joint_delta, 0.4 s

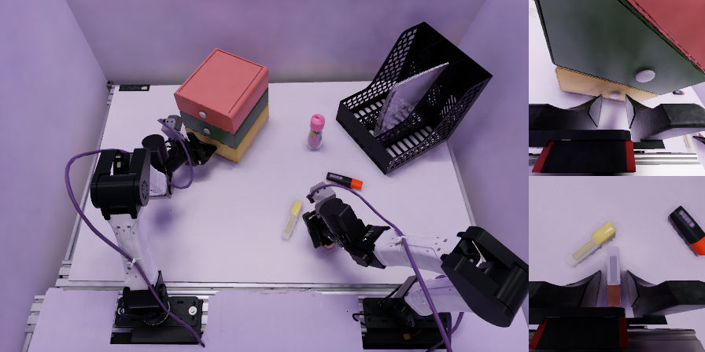R joints 47 76 21 12 12 11, 226 -103 23, 64 38 -67, 52 -86 1, 50. L joints 3 122 48 59 37 -22, 476 217 47, 80 -56 -21, -40 -76 51, 45. Camera -171 25 972, 50 2 -86, 1 -100 -1

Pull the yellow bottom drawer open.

R500500500500500500499 L501501502500504500455
